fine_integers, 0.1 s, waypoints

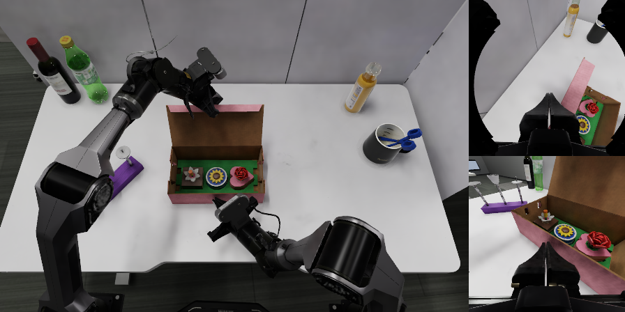R 260 33 59, 68 61 -42, 66 -75 -2, 0. L 486 39 200, 33 -52 -79, -85 -53 -1, 0. Camera -7 -13 853, 45 1 -89, 2 -100 0
26023,3322,5927,-22104,-8233,-14055,0,48621,3876,19952,23674,-13190,8173,0

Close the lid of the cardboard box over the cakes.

26097,3320,5925,-22168,-8152,-14004,0,45982,3703,20378,23594,-13335,8095,0
